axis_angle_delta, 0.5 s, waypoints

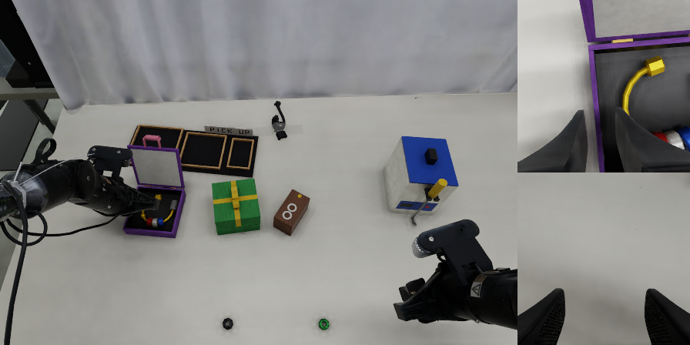R 225 -227 133, 32 11 -94, 32 -95 0, 55. L 394 299 40, 31 -1 -95, -7 -100 -1, 16. Camera 75 18 655, 56 3 -83, 5 -100 0

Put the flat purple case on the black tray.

right position: 0.0 0.0 0.0; rotation: -0.23 0.67 -0.71 0.1; gripper: 5.6
left position: 0.5 0.0 0.7; rotation: -0.25 -0.91 0.33 1.7; gripper: 1.7
